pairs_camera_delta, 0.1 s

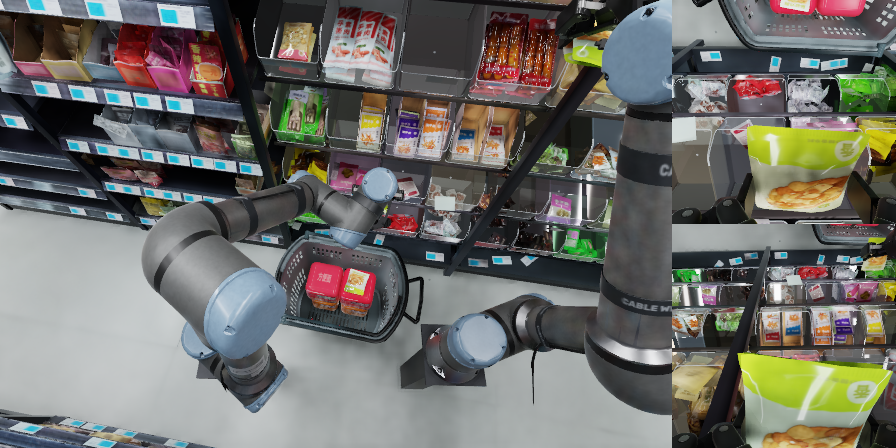R 395 -280 582, 9 -1 100, -99 -15 8, 77. L 122 -86 1103, 9 0 100, -99 -14 9, 75. Camera 1775, -1 -47 -88

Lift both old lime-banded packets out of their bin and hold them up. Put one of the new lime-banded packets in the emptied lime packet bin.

R: position x=+0 y=+1 z=-1 rotation rx=+0.0 ry=+0.1 rz=+0.0 grip=-1 | L: position x=-1 y=+2 z=+2 rotation rx=+0.1 ry=-0.1 rz=-0.1 grip=-1
